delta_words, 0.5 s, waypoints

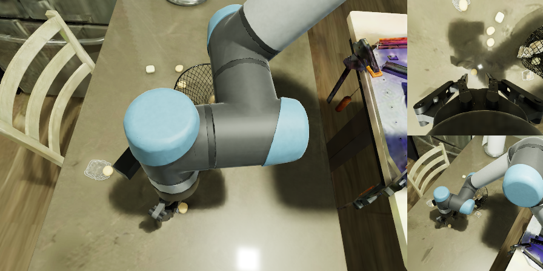R -40 516 130, 1 100 -1, 53 0 85, 47. Camera 591, 1 89 46, 100 -1 0

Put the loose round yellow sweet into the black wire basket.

R left 1 down 51 near 9 tipaway 0 close 1
